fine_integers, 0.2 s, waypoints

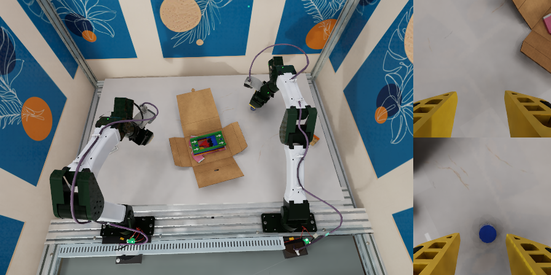R 540 -227 80, 22 42 -88, 89 -45 1, 50. L 339 258 135, 44 -12 -89, -56 -81 -17, 52. Camera -170 -9 956, 50 1 -86, -2 -100 -2
54040,-22719,8011,-24019,-14849,-6204,5037,33918,25770,13462,-28693,9609,-7338,5228

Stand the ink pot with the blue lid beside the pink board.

54393,-23600,7155,-24189,-14237,-6522,5007,33920,25769,13415,-28741,9577,-7406,5210
